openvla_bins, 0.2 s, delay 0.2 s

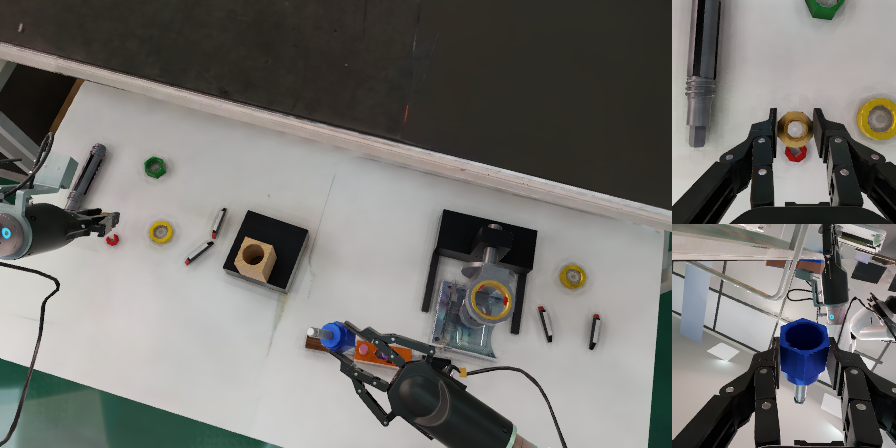R 10 156 719, -83 -54 18, -54 84 2, 35. L -406 -13 946, 13 -11 99, 98 18 -11, 29. Camera 931, 0 -35 -94

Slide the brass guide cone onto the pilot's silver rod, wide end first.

128 128 128 128 128 128 0 144 124 111 121 137 132 0
